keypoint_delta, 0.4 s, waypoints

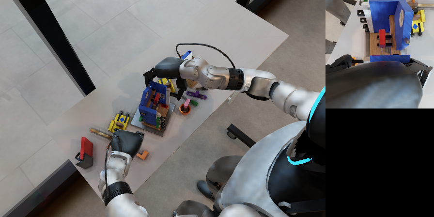R -2 606 333, -19 87 -46, -93 0 37, 91, tips -24 30 129, -30 134 124, -51 43 53. L -92 676 153, 6 100 -4, 43 1 90, 26, tips 20 64 126, 16 93 125, 47 33 51. Camera 719, 0 91 41, 100 0 0

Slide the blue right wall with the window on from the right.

R496503492480497506526498484t500500500i500500500 L500500500499500496502500505t500500500i500500500
